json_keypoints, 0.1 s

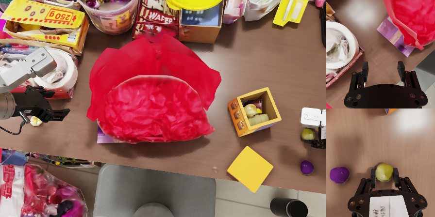R 325 -392 26, 1 27 -96, 100 -5 0, 32. L 301 259 145, 29 -39 -87, -66 -74 11, 54. Camera 149 8 865, 23 0 -97, 12 -99 2
{"right": {"points": [323.1, -424.9, 141.4, 298.8, -390.9, 25.9, 350.9, -393.5, 26.0]}, "left": {"points": [266.0, 305.8, 249.8, 276.6, 231.3, 149.3, 325.3, 286.1, 140.9]}}

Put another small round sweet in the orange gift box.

{"right": {"points": [323.3, -425.0, 141.7, 300.6, -391.1, 26.2, 349.7, -393.5, 26.3]}, "left": {"points": [248.9, 347.9, 211.3, 262.5, 282.3, 105.0, 307.1, 342.0, 100.1]}}
